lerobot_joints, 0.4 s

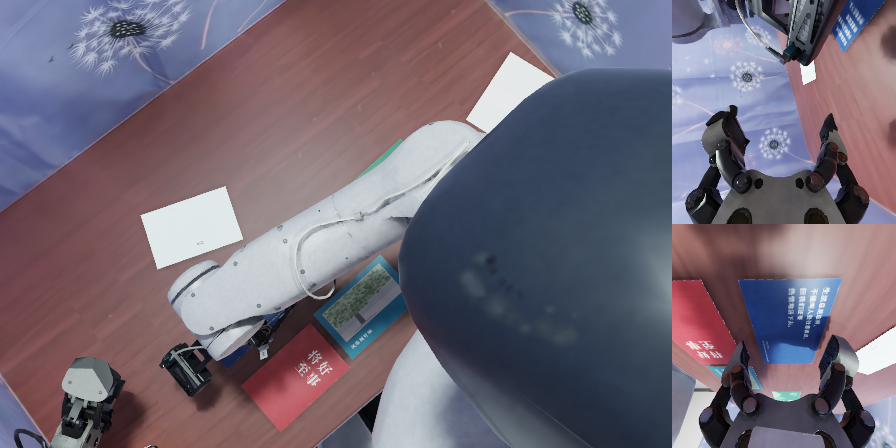R joints -21 -113 -15 -46 -24 -11 72, 301 171 13, 0 0 -100, 100 0 0, 102. L joints 57 -13 -16 -77 110 43 48, 351 343 140, 49 -84 -26, -13 22 -97, 102. Camera 171 98 1064, 13 -12 -98, -67 -74 0
{"right_j1.pos": -21.5, "right_j2.pos": -113.0, "right_j3.pos": -15.2, "right_j4.pos": -46.0, "right_j5.pos": -24.4, "right_j6.pos": -11.4, "right_j7.pos": 71.6, "right_grip.pos": 85, "left_j1.pos": 57.0, "left_j2.pos": -13.3, "left_j3.pos": -15.6, "left_j4.pos": -77.3, "left_j5.pos": 109.5, "left_j6.pos": 43.3, "left_j7.pos": 48.2, "left_grip.pos": 85}

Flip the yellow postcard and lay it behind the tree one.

{"right_j1.pos": -17.4, "right_j2.pos": -99.5, "right_j3.pos": -8.6, "right_j4.pos": -65.1, "right_j5.pos": -19.1, "right_j6.pos": -5.4, "right_j7.pos": 73.8, "right_grip.pos": 85, "left_j1.pos": 55.2, "left_j2.pos": -12.3, "left_j3.pos": -15.8, "left_j4.pos": -84.6, "left_j5.pos": 115.9, "left_j6.pos": 33.2, "left_j7.pos": 38.2, "left_grip.pos": 85}
